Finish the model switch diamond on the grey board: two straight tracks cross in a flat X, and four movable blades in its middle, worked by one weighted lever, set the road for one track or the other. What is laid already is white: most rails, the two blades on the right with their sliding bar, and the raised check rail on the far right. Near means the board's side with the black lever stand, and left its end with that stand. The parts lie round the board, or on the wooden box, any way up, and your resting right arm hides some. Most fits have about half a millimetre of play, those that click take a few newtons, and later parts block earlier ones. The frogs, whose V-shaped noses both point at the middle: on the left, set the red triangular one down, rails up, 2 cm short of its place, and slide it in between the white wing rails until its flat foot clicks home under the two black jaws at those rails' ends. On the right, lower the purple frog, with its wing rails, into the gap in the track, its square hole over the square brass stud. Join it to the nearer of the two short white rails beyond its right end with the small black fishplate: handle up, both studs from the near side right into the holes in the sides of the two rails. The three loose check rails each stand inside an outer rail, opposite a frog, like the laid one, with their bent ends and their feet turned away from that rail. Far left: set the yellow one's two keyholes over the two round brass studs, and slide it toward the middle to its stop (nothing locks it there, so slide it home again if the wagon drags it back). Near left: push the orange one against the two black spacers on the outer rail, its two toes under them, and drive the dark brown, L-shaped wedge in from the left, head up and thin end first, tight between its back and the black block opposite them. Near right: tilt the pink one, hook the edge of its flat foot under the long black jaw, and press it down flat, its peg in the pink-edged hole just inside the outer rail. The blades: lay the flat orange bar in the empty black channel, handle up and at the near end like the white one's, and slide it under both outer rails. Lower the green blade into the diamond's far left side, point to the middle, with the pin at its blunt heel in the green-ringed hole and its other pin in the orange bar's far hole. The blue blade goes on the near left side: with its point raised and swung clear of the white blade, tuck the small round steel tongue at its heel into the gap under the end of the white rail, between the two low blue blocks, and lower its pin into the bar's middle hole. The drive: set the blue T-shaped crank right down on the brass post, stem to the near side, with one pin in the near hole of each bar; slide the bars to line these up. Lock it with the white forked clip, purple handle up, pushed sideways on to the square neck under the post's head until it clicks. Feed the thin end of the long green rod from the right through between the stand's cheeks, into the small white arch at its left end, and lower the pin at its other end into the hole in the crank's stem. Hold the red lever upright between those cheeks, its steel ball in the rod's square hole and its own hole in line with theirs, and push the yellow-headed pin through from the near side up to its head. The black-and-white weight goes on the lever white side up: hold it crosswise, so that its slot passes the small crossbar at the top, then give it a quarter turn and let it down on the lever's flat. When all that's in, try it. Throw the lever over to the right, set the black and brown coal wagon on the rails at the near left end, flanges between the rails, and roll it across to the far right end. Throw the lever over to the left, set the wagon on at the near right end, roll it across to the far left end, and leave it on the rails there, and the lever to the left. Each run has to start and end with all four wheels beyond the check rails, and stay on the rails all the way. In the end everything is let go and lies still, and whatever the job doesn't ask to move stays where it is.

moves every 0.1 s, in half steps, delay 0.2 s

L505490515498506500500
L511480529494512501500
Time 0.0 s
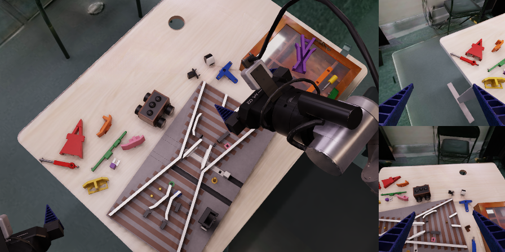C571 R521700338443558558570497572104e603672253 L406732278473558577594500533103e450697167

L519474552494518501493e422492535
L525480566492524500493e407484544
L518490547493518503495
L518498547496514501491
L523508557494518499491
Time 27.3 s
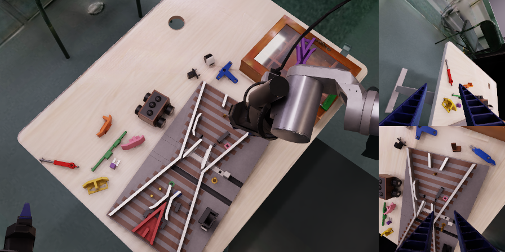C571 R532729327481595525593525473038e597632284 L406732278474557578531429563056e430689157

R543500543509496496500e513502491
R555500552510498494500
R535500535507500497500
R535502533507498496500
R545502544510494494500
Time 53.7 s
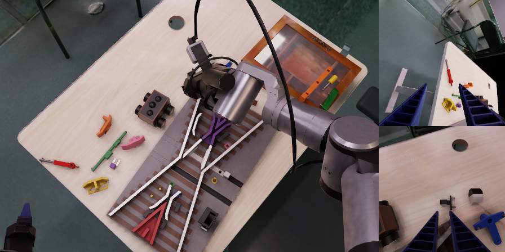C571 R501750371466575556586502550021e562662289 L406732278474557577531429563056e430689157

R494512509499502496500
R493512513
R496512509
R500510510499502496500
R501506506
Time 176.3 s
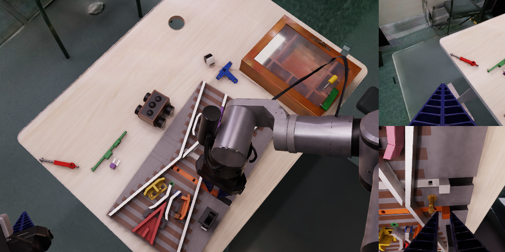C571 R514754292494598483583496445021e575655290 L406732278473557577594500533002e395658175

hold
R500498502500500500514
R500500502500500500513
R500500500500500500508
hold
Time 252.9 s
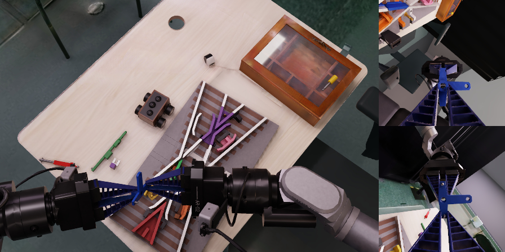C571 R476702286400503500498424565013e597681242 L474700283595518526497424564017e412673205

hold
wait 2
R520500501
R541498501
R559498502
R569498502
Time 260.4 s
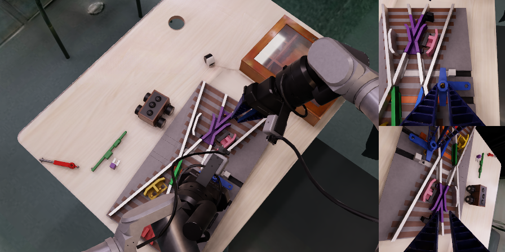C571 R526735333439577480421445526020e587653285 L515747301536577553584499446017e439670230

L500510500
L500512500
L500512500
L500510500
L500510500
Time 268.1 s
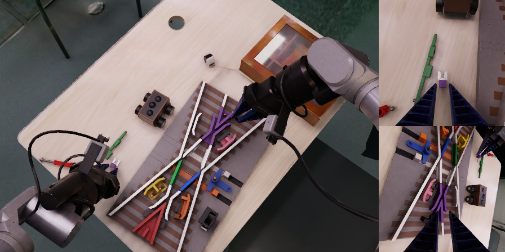C571 R526735333439577480421445526020e587653285 L450757311527578556590499457023e416654227

L499502504
L500502502500502500476
L500502500500502500476
L498500500500498500489
L500500498498498500489
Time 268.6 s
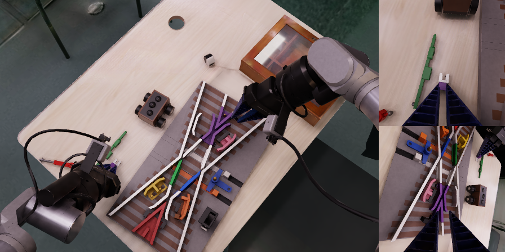C571 R526735333439577480421445526020e587653285 L450758311528578556590499457011e417657226

L500500498500502500489
hold
hold
hold
hold
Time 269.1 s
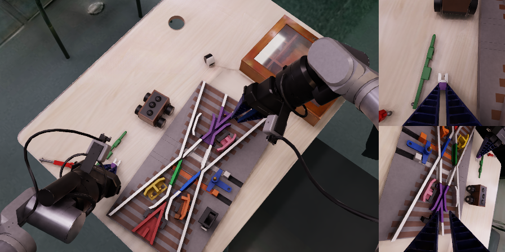C571 R526735333439577480421445526020e587653285 L450758311528578556590498457011e416656226

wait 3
L500480500
L500460500
L528442496
L557440487500506500490
L576450483502510499490
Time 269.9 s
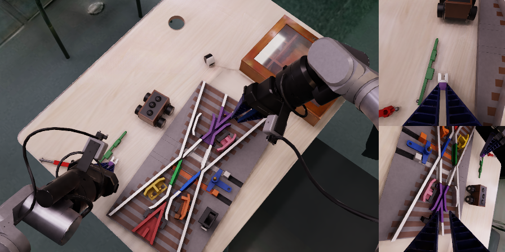C571 R526735333439577480421445526020e587653285 L450752310527578556591499459011e414653225

L572464484502506499490
L573474480
L546482488500504500490
L550486487
L559488485500504500490
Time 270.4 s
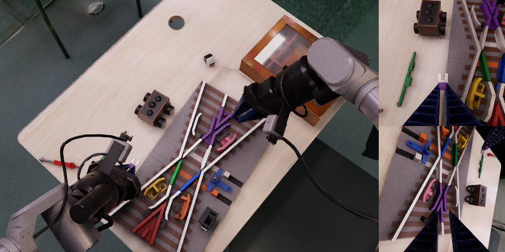C571 R526735333439577480421445526020e587653285 L467743306530577555589499454011e412651225

L581486480500506498490
L548492489
L550496487502504499490
L559496485
L579496478500504498490
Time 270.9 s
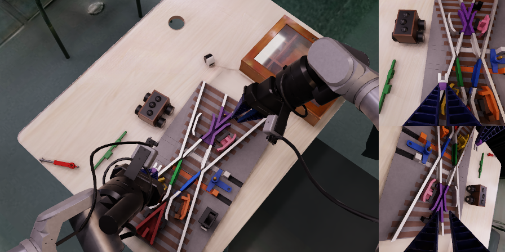C571 R526735333439577480421445526020e587653285 L479741304531577556588500452011e416654226

L550496489
L548500489500504500490
L559504485
L572504482500504500490
L546502486e526506512
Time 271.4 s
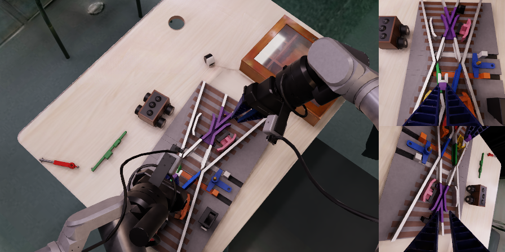C571 R526735333439577480421445526020e587653285 L494741299533577555586500449011e421659228

L535506492502502500490
L533512491
L534514487500504500490
L522512493
L519508496
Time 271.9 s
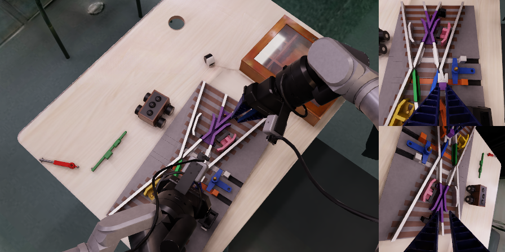C571 R526735333439577480421445526020e587653285 L505742296534576555585500447011e428662230

L520506494
L514506495
L513508497500502500490
L513506497
L514506495
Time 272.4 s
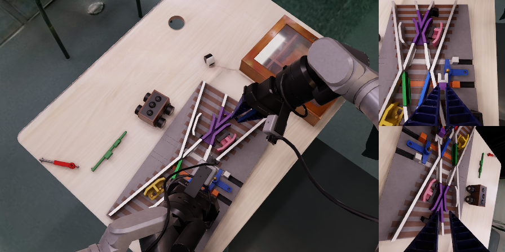C571 R526735333439577480421445526020e587653285 L509744296535576554584500446011e431664231

L509504496
L502504499
hold
hold
hold
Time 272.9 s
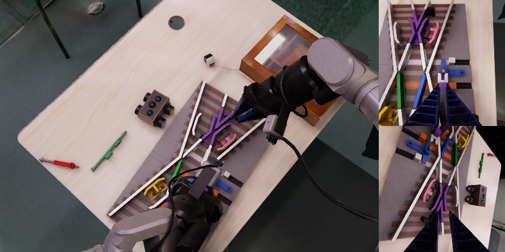C571 R526735333439577480421445526020e587653285 L511745295535576554584500446011e433665231

L502506499
L500512498
L500512498
L502510500498502501490
L502512500
L501508502
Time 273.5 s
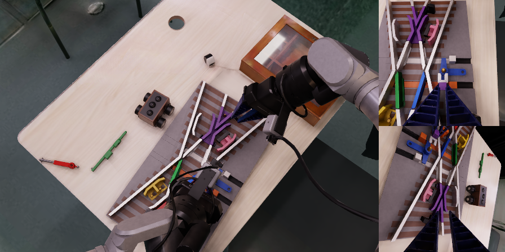C571 R526735333439577480421445526020e587653285 L511747295535577553584500446011e433666230

L500506500
L502506499
L502506499
L502506500
L502504500
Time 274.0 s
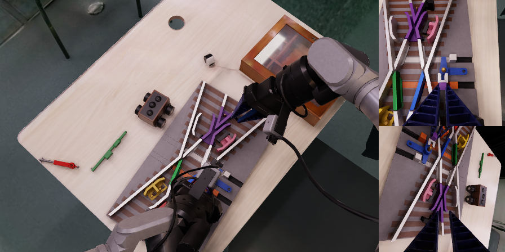C571 R526735333439577480421445526020e587653285 L511749295534577553584500445011e434666231

hold
hold
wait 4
L503500503
L504500507
L506498508
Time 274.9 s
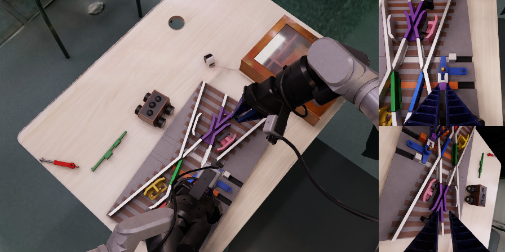C571 R526735333439577480421445526020e587653285 L511750295535577553584500445011e435667231

L506498510
L504498509
L503500507
L503500505
L500500500
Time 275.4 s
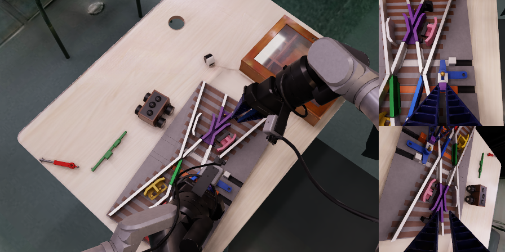C571 R526735333439577480421445526020e587653285 L512750297535577553583500445011e436666231

hold
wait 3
L501500502
hold
L503500505
L503500505
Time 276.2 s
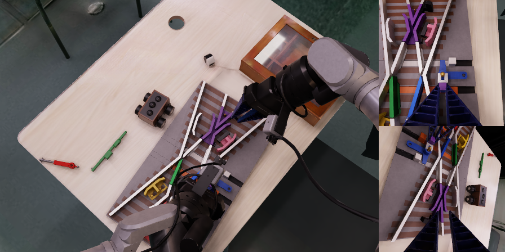C571 R526735333439577480421445526020e587653285 L512750297535577553584500445011e437666232

L503500505
L501500504
L501500504
L503498505
L503500505
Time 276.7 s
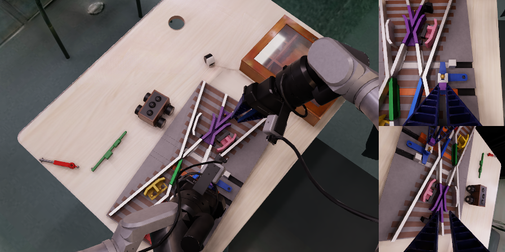C571 R526735333439577480421445526020e587653285 L513750298535577553584500445011e437666232

L503500507
L503500505
L503500507
L503500507
L503500507
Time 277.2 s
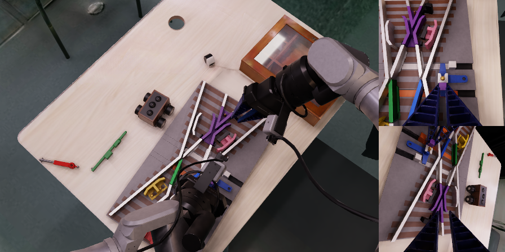C571 R526735333439577480421445526020e587653285 L513750298535577553584500445011e438666232

L500500500
L500500500
L494500492
L494500492
L497500495e496500499
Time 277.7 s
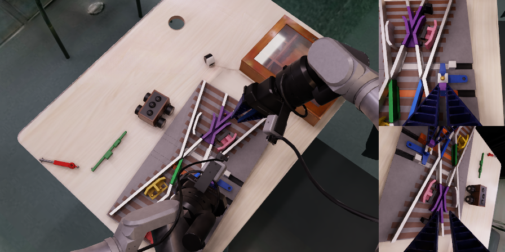C571 R526735333439577480421445526020e587653285 L513749298535577553584500445011e438666232

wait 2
L500500500
L500500502
L501498502
L501498502
L503498505
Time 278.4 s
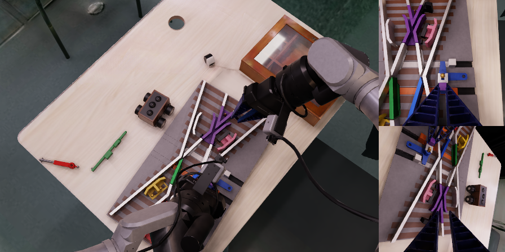C571 R526735333439577480421445526020e587653285 L513749298535577553584500445011e437666232

L503498505
L503498505
L503496505
L503496505
L503496507
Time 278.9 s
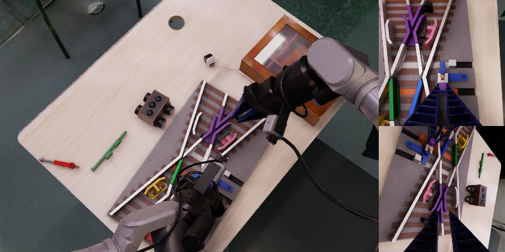C571 R526735333439577480421445526020e587653285 L513749298535577553584500445011e438666232

L504496507
L504496507
L504496507
L504496507
L503496505
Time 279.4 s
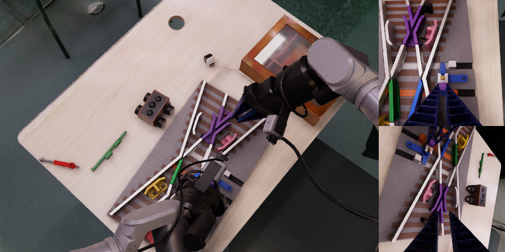C571 R526735333439577480421445526020e587653285 L513749299534578553584500445011e438666233

L503494505
L503494505
L503494505
L503496505
L503496505
L503496503
L500500500
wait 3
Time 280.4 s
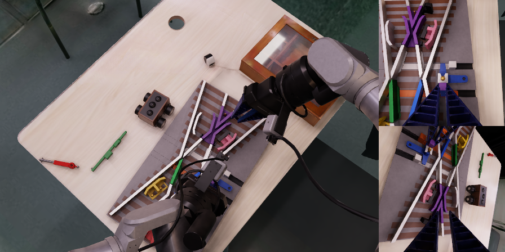C571 R526735333439577480421445526020e587653285 L513749299534578553584500445011e439666233

hold
L500500500500500500515
L500500500500500500515
L500500500500500500512
hold
hold
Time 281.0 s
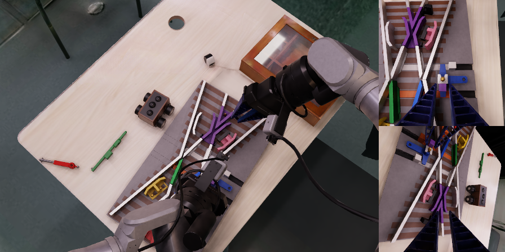C571 R526735333439577480421445526020e587653285 L514749299535577553583500445024e438665233

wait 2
L493484488
L485468478
L461458483498498501500
L441456488496496501500
L428468501497496503506
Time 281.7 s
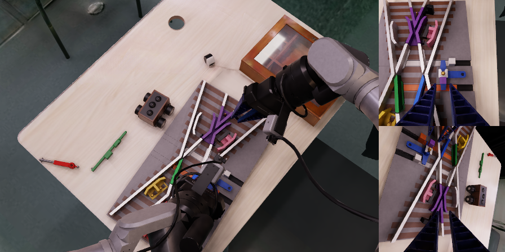C571 R526735333439577480421445526020e587653285 L510744295534578552584500445024e433663232

L431482506495498503506
L432486510496496501500
L455490510
L457494506498498501500
L445496507e474466496
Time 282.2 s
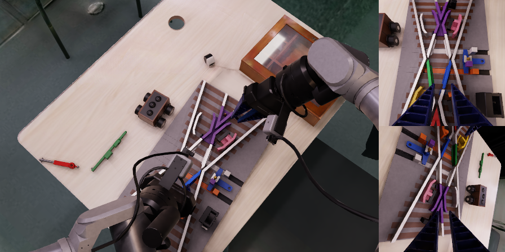C571 R526735333439577480421445526020e587653285 L493739297530580551586500449030e421655230

L422496516497496503500
L449500508
L452500511498498501509
L442504511498498501509
L420504518497494503505
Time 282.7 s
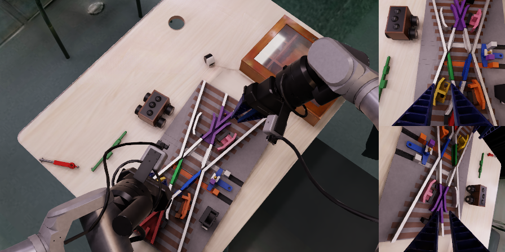C571 R526735333439577480421445526020e587653285 L481738299530582549586498449033e416648229

L453504507
L450504513500498502500
L440506512498498501500
L418508517497494505500
L450506511
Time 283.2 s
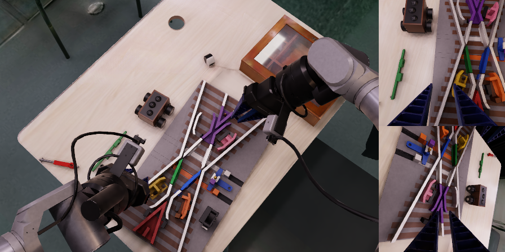C571 R526735333439577480421445526020e587653285 L465739302527583548588499452038e412645227

L453510509498496501500
L440516510496496501500
L424516517497494503500
L450510513
L463516508498498501500
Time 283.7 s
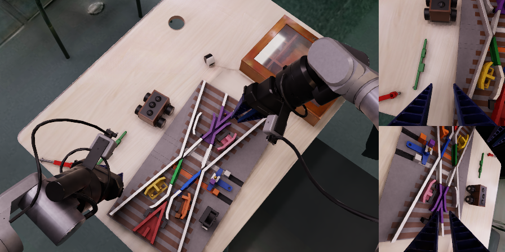C571 R526735333439577480421445526020e587653285 L451742305524585546589499455038e410643226

L468520505
L468520507498496501500
L476516505
L483512504
L485510501
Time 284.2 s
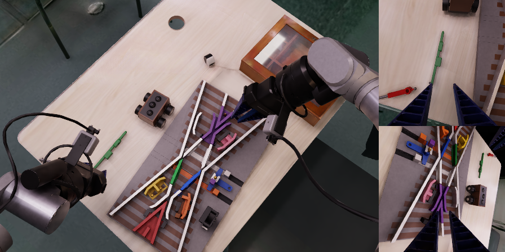C571 R526735333439577480421445526020e587653285 L442746307523586546590500456038e411646225

L487510501498498500500
L487510501
L487510501
L487510501498498501500
L494506501
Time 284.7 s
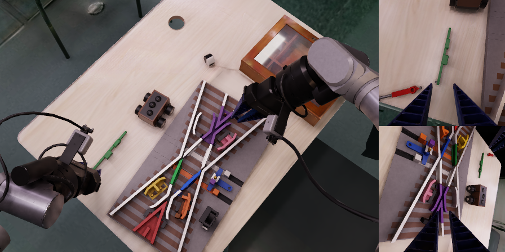C571 R526735333439577480421445526020e587653285 L439748308522586545590500457038e411648225

hold
hold
hold
hold
L503508503499500498476
L504514507497500495476
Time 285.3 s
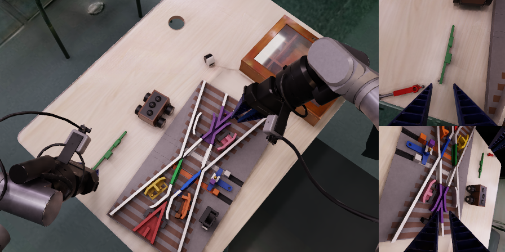C571 R526735333439577480421445526020e587653285 L438749308521587545590500457038e412650225

L503518507496500493486
L500518508496500493500
L499514506
L499514506497498495500
L501516506497500493500
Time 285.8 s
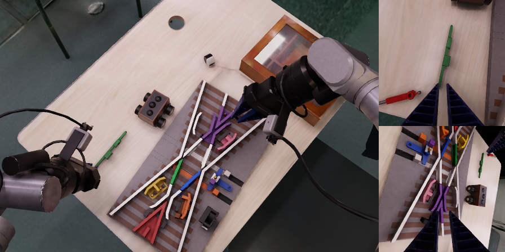C571 R526735333439577480421445526020e587653285 L439752310526587542590494457015e417655227

L500516508497498493500
L498516508495498495500
L500514508497500495500
L499514506
L497514503
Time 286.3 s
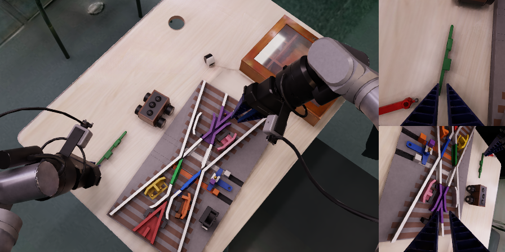C571 R526735333439577480421445526020e587653285 L441756312531587539589488455015e424660229

L501508502
L500504502
L500504502
L500504500498498500485
L498502500498498500485
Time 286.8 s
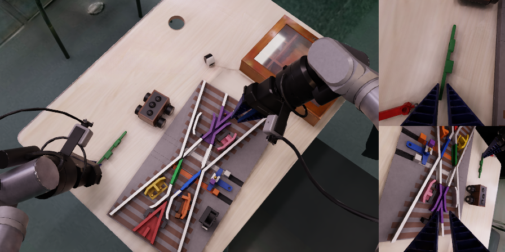C571 R526735333439577480421445526020e587653285 L440758312531587539589488456015e428662231

L498500500500500500494
L500500500500500500495
L498500500500500500495
hold
hold
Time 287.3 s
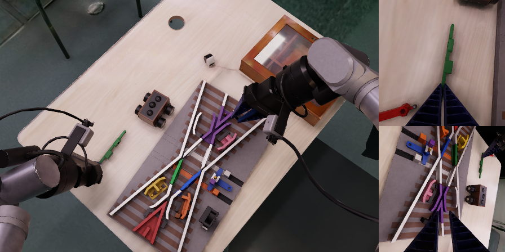C571 R526735333439577480421445526020e588653285 L440758312531587539589487457006e429661231

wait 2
R485484494505498505500 L500480500
R472468489508498508500 L500460500
R454462479513500513500 L501438502
R443464472518502519500 L508430502500504502495
R452472470515500516500 L506438501
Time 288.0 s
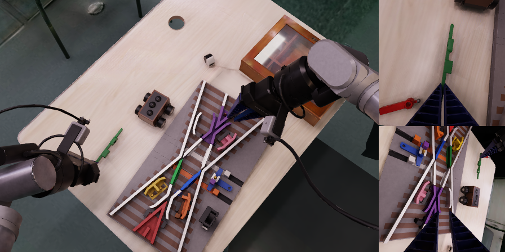C571 R520729332435575485424439522020e592651283 L440751312531587539590487458006e423657230

R450476470513502515509 L506440499500506502495
R441474472514504518509 L503436497497506503495
R437476464514504520505 L504426501497506503495
R462486477507504512500e513494491 L504452501
R460488476505506512500e508496494 L504454499498504501495
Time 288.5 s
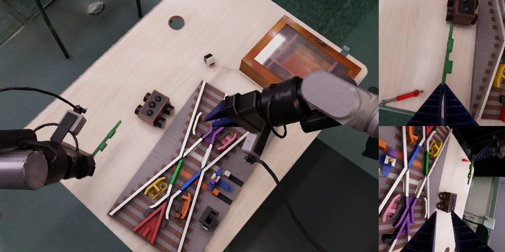C571 R505722326424565498436425515028e600650277 L441734312531588536588488455006e415646229

R446486475508508516500 L507442496495506503495
R433484461509508521500 L507424504497506503495
R459494474505504512500 L508450502
R457492473503506513509 L511464498493508504495
R444488476506512518509 L516466494486514507495
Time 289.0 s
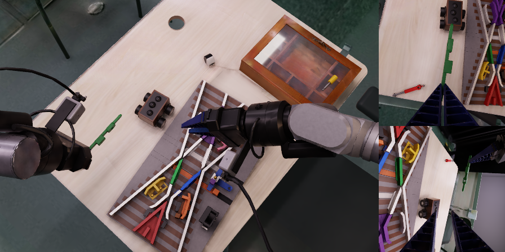C571 R493718320416553508448416513029e601653274 L443721311530590531586488451006e415637231

R435490462506512520506 L520456503488516505495
R437492464506514520500 L510472502495508503495
R430488467505518522500 L501490502
R441492470504514517500
R443494470502514519500e469552493
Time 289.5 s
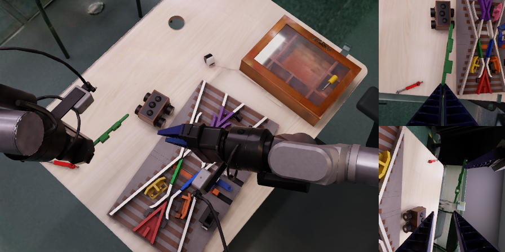C571 R479715315410538523465407514037e597658275 L446715311530593523582487445006e418634234

R444494476501520521500e467574474
R461498483498518516500
R468498488499516514500
R469500491499518514500
R470502487497516514500
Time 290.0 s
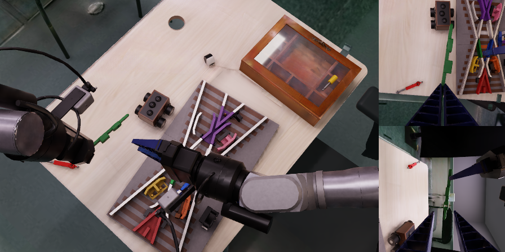C571 R467713311410523537481403516037e589668274 L446715311530593523583487445006e418634234

R483504492498512508500
R486502497499510506500
R486502499499510506500
R484504498499508506500
R486504499499508506500
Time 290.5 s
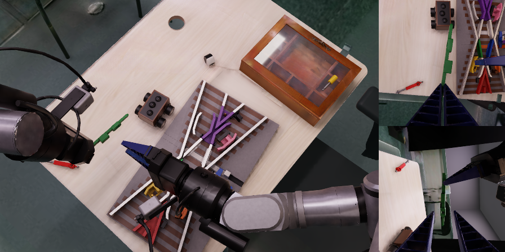C571 R461712310413516547492402518037e583677269 L446715311530593523583487445006e418634234

R488502499499510506500
R488502499497510505500
R490502500497506503500
R496502501
hold
